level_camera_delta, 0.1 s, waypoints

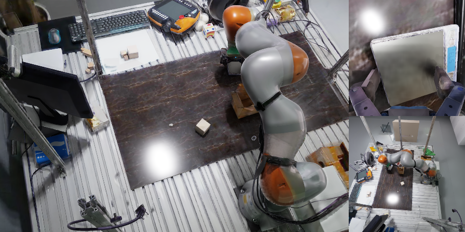R 421 1332 974, 20 98 5, 98 -20 -10, 79. Camera 1349, 6 89 44, 100 -7 0

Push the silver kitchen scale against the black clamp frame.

R506489497512498501499
